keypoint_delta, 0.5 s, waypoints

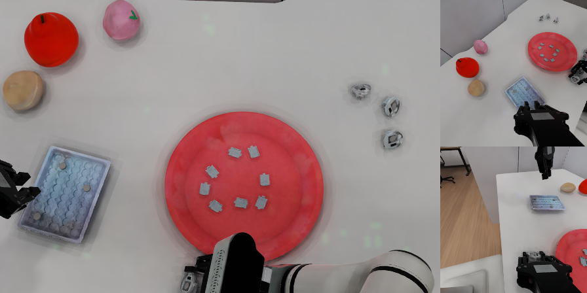R -40 762 87, -62 78 12, 19 0 98, 37. L -255 660 202, 29 93 24, 62 0 -78, 19. Camera 780, 0 93 36, 100 0 0

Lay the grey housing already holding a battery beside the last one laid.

R536454505498499502506500511 L500500500502500497497500504
